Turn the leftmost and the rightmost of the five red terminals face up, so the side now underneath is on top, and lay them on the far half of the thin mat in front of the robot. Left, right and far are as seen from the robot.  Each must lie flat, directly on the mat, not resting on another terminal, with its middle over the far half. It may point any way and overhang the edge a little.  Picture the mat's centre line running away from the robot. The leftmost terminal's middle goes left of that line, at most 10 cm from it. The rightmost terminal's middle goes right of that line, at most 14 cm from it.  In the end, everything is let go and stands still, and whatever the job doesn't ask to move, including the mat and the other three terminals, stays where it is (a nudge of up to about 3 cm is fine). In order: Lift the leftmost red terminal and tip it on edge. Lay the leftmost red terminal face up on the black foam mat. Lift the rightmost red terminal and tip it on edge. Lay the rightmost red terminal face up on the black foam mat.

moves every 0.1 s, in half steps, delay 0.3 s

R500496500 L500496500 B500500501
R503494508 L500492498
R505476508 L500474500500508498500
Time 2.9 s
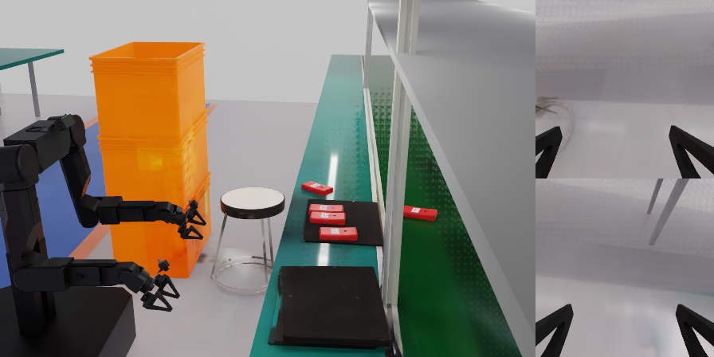C521 R424757645583554485492485401100e307734647 L434757782584553506497515401099e317734793

R507458510502498498500 L500452500498514498500
R517418511503498490500 L498416506498518494500
R523394506505500490500 L498394520499520492500
R529370506505500486500 L498376520499524490500
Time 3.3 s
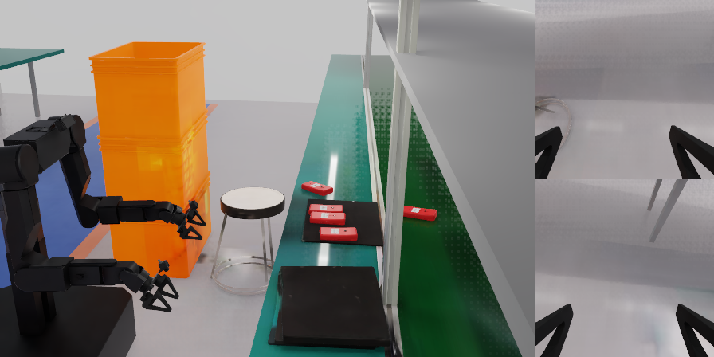C521 R424756646582556485492485401100e308734647 L433755779583555501492512401099e317733795

R531360506505498484500 L497370516497526490500
R525364508505498486500 L499364518499526490500
R522366502503500486500 L501358518499526488500
R523364506505500486500 L499360516499526488500
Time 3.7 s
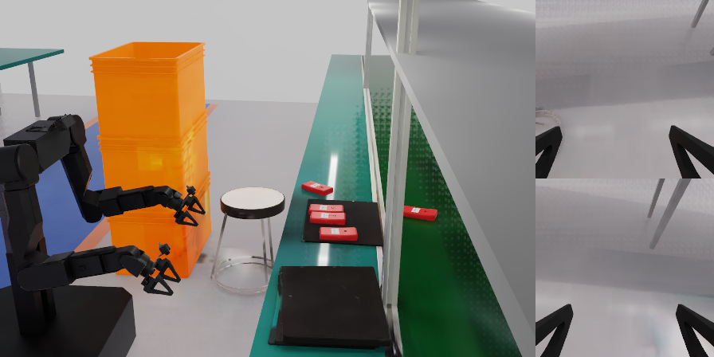C521 R427737647583554488493489401100e312733647 L430738781581556484476507403099e318730805

R523364506505500486500 L497368516499524490500
R523364506505498486500 L497368512499526490500
R521368508505498486500 L497368512499526490500
R519370507505500486500 L497370516499524490500
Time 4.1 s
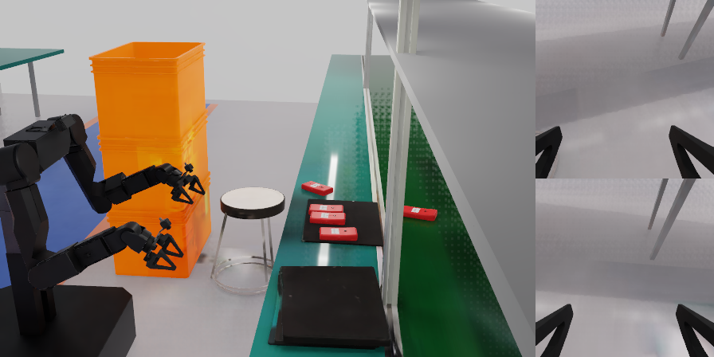C521 R431712648586550489492493401100e324730646 L429712782577552463456501410099e325721817

R519370509507498487500 L495374514499524490500
R517376509507498487500 L495384514499524492500
R517382507505500488500 L495394516500522494500e535420566
R511410509503500490500 L501420516502514496500e521424561
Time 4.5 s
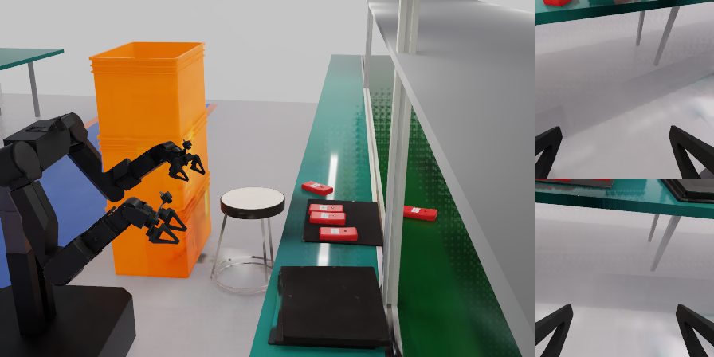C521 R434692649588547491492496400100e335725645 L428691783571548448441498419099e332712827

R509430511503498492500 L501450516504510500500
R505460514504498496500 L500474504500508502500
R503472512504498496500 L504488506e498464528
R501486512e508494493 L502496506e492468529
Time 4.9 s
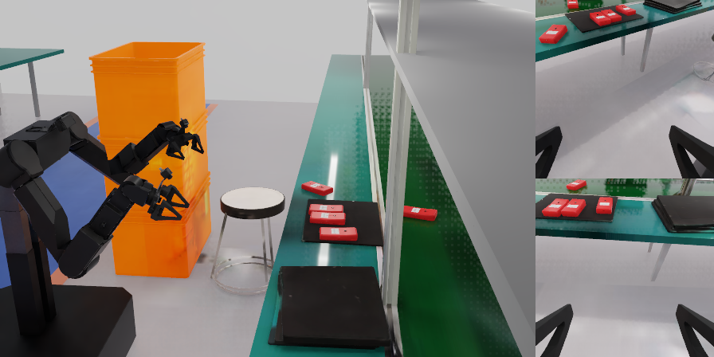C521 R436675648590542491491497400100e346719644 L426673784565544438431499427099e337700836

R501490512e504494494 L501500510
R501488510
R501488508
R501488508
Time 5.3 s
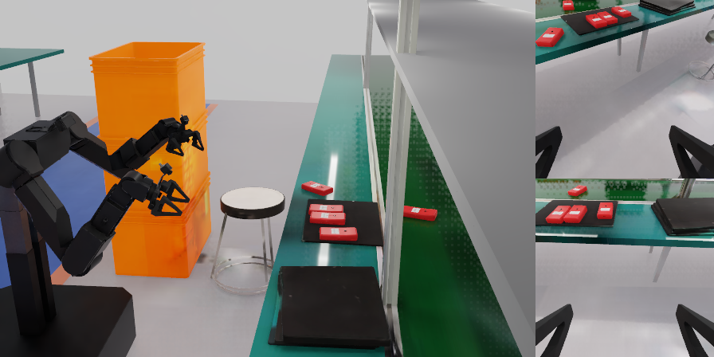C521 R436673649590542491491500400100e348718644 L426672785564546438431500428099e337697839

R501488510
R501488510 L500498504
R500490506 L500498504
R500492506
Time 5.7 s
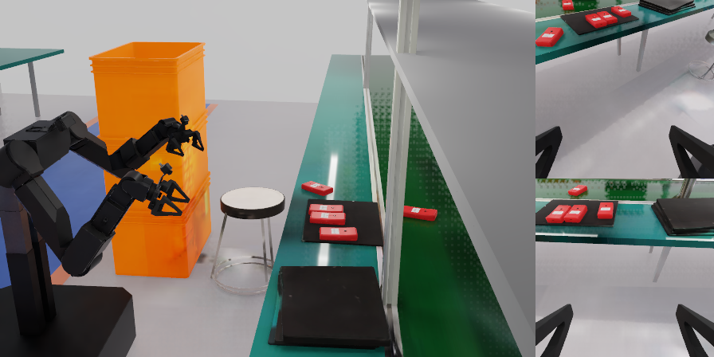C521 R436673649590542492491499400100e348718644 L426672785564546438431500428099e337697839

R500492506
R500492506
R500492506
R498492504
R498494502
hold
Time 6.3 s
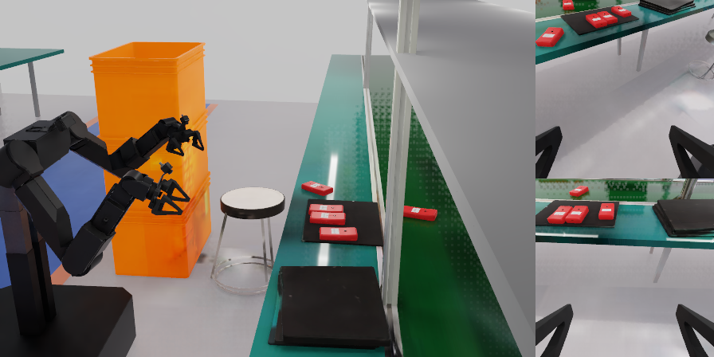C521 R437673649590542492491499400100e348718643 L426672785564546438431500428099e337696839

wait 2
B505500500
B510500500
B515499500
B519499500
B520499500
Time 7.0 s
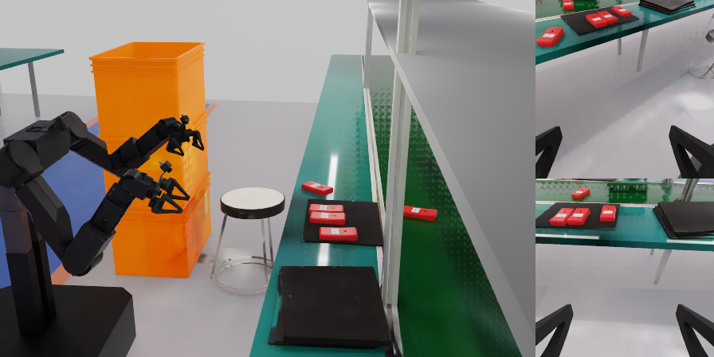C521 R437672650591541492492499400100e350717643 L427672785564546438431500428099e338696839

B520499500
B520499500
B520499500
B520498500
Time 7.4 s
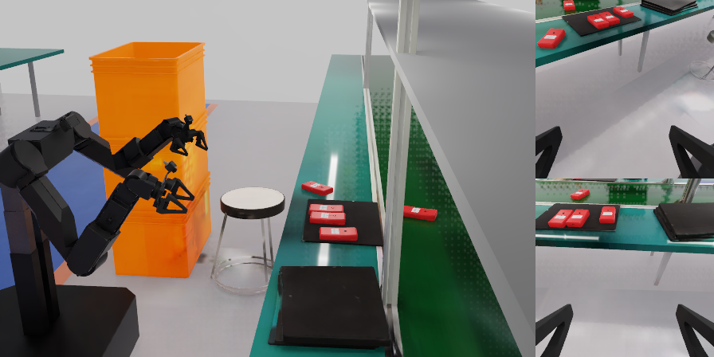C521 R442672649591541492492499400100e354717643 L432672785564546438431500428099e343696839

B520498500
B520498500
B520498500
B520498500
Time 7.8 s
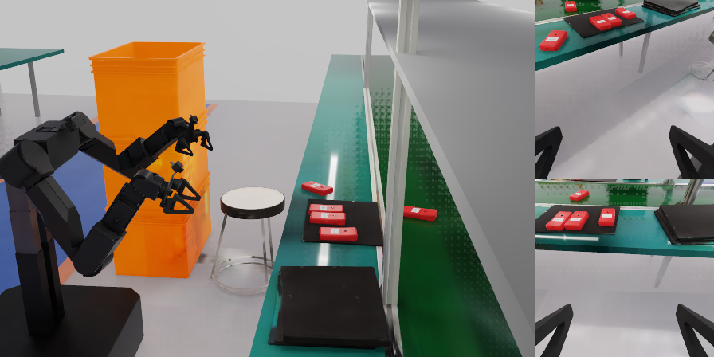C521 R447672649591541492492499400100e359717642 L437672784564546438431500428099e348696838

B520498500
B520498500
B520498500
B520498500
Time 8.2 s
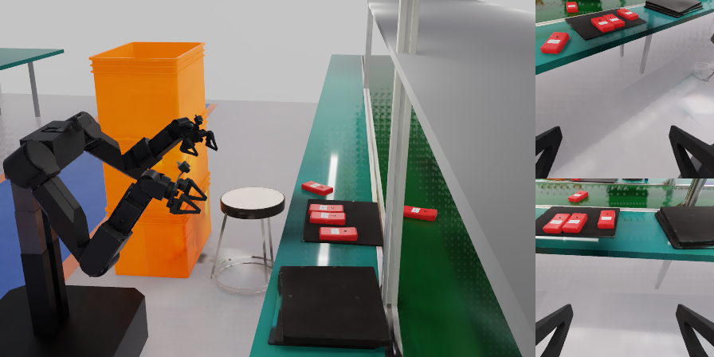C521 R452672648591541492492499400100e364717642 L442672784564546438431500428099e353696838

B520498500
B520498500
B521498500
B521498500
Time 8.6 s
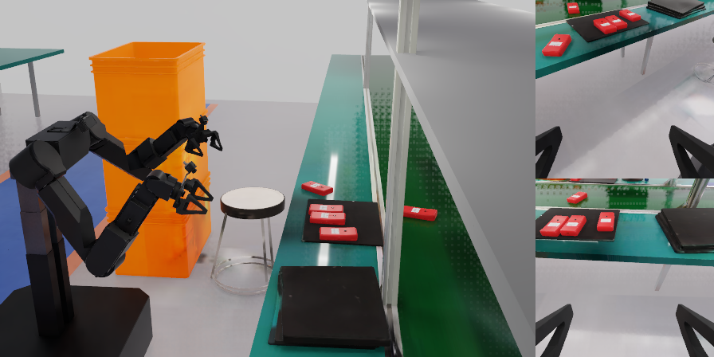C521 R456672648591541492492499400099e369717641 L446672783564546438431500428099e357696837

B521498500
B520499500
B520499500
B520498500
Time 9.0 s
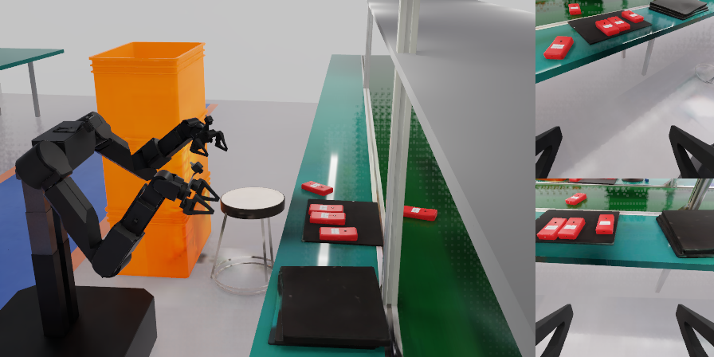C521 R462672647591541492492499400100e374717641 L451672783564546438431500428099e362696837

B520498500
B520498500
B520498500
B520498500
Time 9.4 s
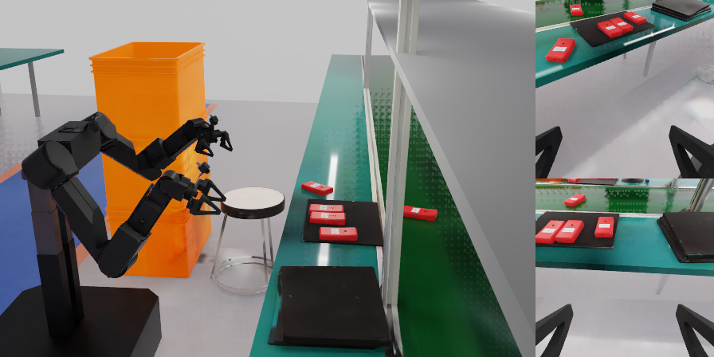C521 R467672647591541492492499400099e380717640 L457672782564546438431500428099e368696836

B520498500
B520498500
B520498500
B520498500
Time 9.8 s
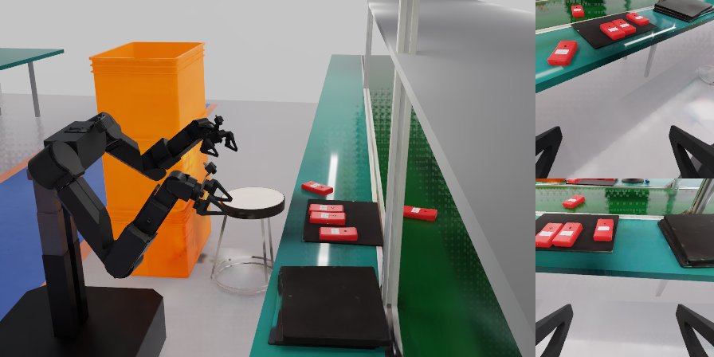C521 R472672646591541492492499400100e384717640 L462672782564546438431500428099e373696836

B520498500
B520498500
B520498500
B520498500
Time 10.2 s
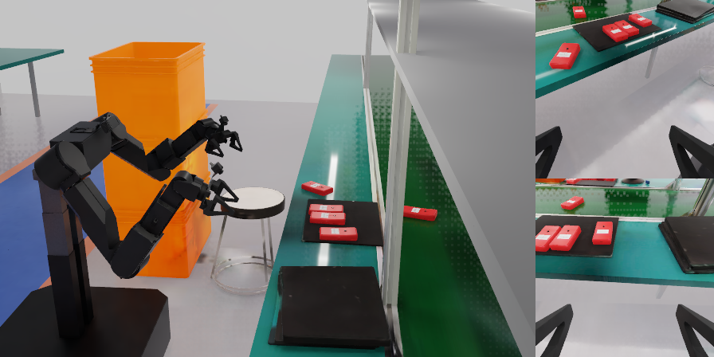C521 R477672645591541492492499400099e389717639 L467672781564546438431500428099e378696835

B520499500
B520499500
B520498500
B521498500
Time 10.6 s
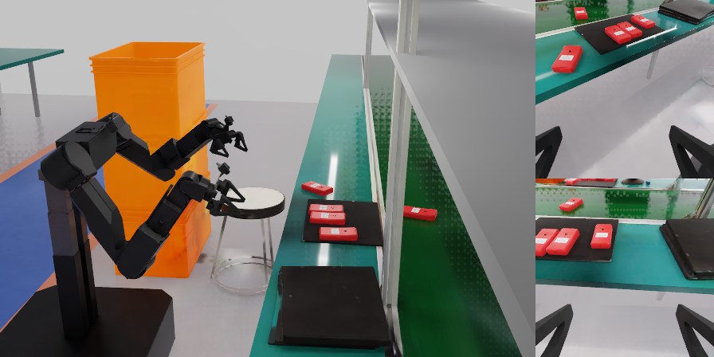C521 R482672645591541492492499400100e395717639 L472672781564546438431500428099e383696835

B521498500
B521498500
B520498500
B520498500
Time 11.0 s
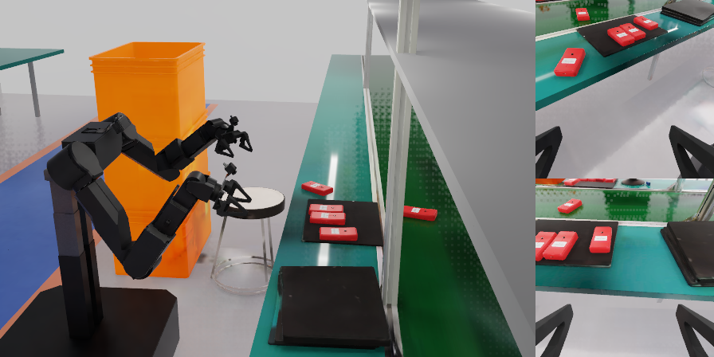C521 R487672644591541492492499400099e399717638 L477672780564546438431500428099e388696834

B520498500
B520498500
B520498500
B520498500
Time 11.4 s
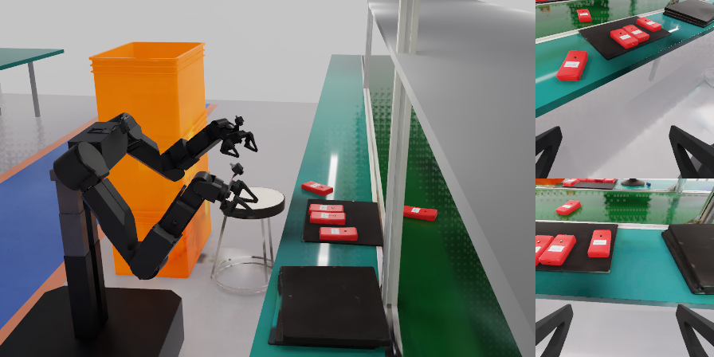C521 R492672644591541492492499400099e404717638 L482672780564546438431500428099e393696834

B520498500
B520498500
B520498500
B520499500
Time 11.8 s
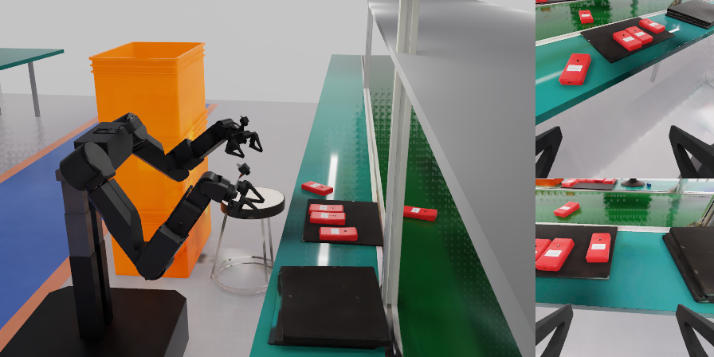C521 R497672643591541492492499400099e410717637 L487672779564546438431500428099e398696833

B520499500
B520498500
B520498500
B520498500
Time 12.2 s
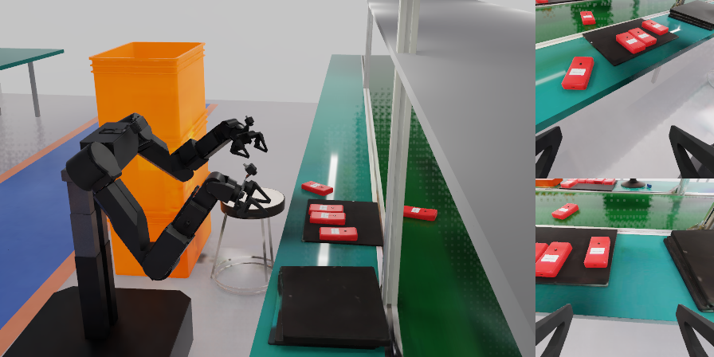C521 R502672643591541492492499400099e414717637 L492672778564546438431500428099e403696833

B520498500
B520498500
B520498500
B520498500
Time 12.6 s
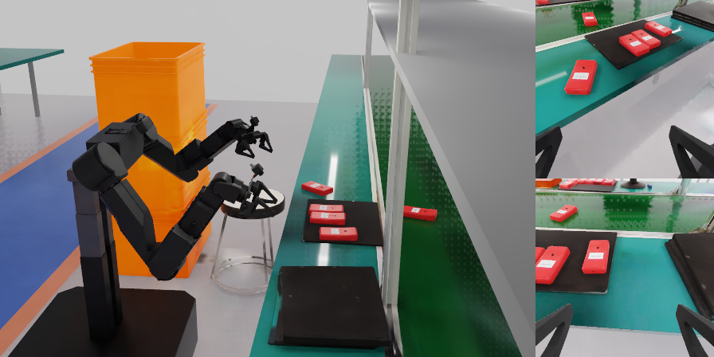C521 R508672642591541492492499400099e420717636 L497672778564546438431500428099e408696832

B520498500
B520498500
B521498500
B521498500
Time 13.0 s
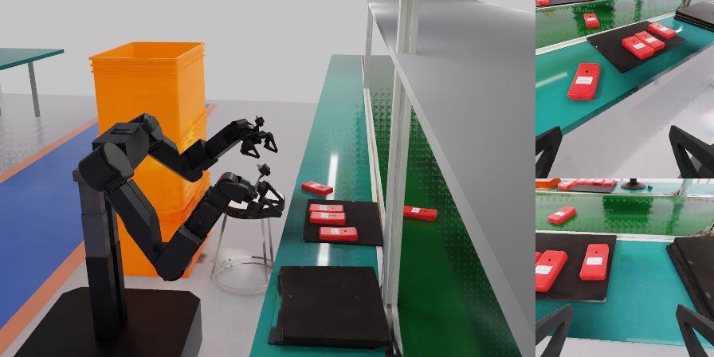C521 R513672642591541492492499400099e425717635 L502672777564546438431500428099e414696831

B521498500
B520498500
B520498500
B520499500
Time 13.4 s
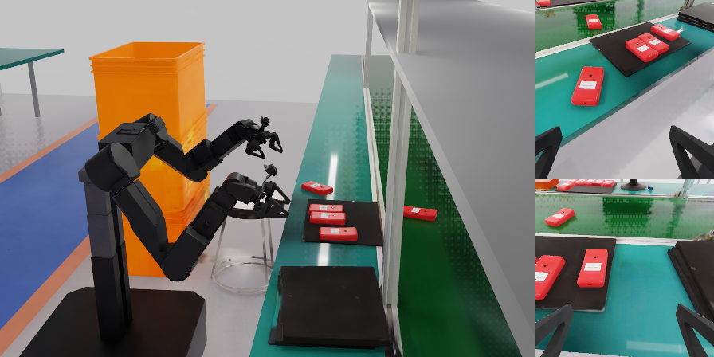C521 R518672641591541492492499400099e430717635 L508672777564546438431500428099e419696831

B520499500
B520499500
B520498500
B520498500
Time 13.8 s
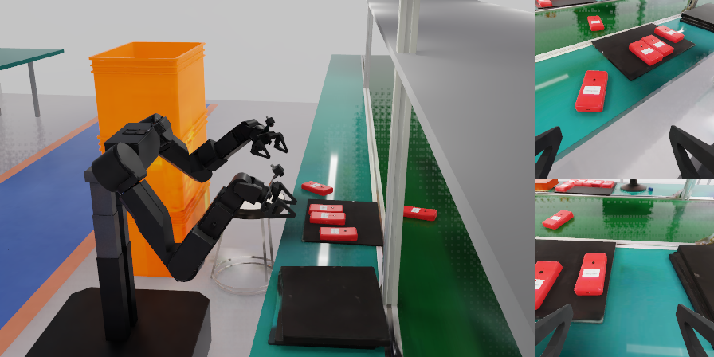C521 R523672641591541492492499400099e435717634 L513672776564546438431500428099e424696830

B520498500
B520498500
B520498500
B520498500
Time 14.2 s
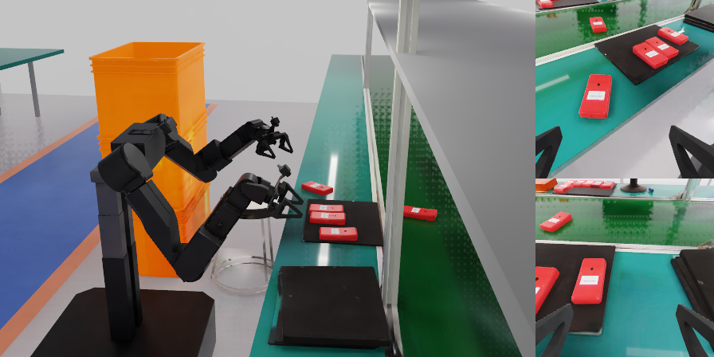C521 R527672640591541492492499400099e439717634 L517672776564546438431500428099e428696830

B520498500
B520498500
B520498500
B520498500
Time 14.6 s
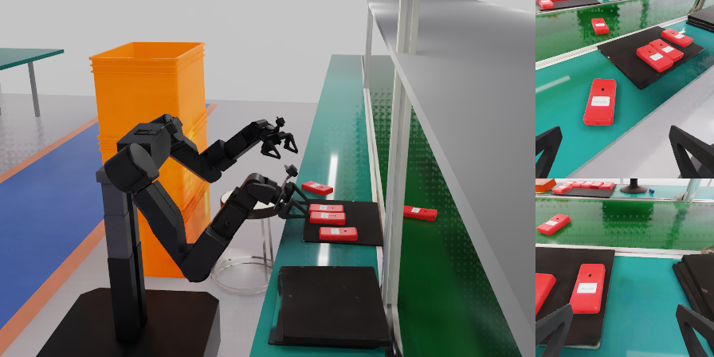C521 R532672640591541492492499400099e444717633 L522672775564546438431500428099e433696829

B520498500
B520498500
B520498500
B520498500
